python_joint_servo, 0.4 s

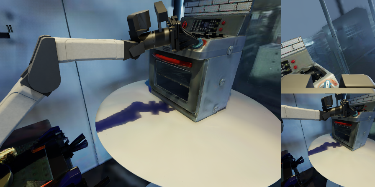R joints -3 140 133 21 35 13, 688 -129 361, 76 -62 21, -53 -77 -36, 11. Camera 194 -433 434, 55 70 -46, 78 -63 -2
arm.servo_j([-0.059, 2.438, 2.321, 0.369, 0.613, 0.235])
arm.gripper.move(0.011)

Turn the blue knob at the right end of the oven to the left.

arm.servo_j([-0.073, 2.405, 2.242, 0.434, 0.531, 0.203])
arm.gripper.move(0.000)
